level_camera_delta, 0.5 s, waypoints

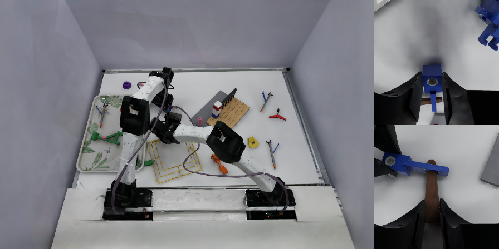R -63 940 559, 19 43 88, 96 9 -25, 20. L -111 937 642, -15 98 14, 47 -5 88, 26. Camera 959, 0 87 50, 100 0 0

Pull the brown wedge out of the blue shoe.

R498500498499500500480 L498494504503483501494
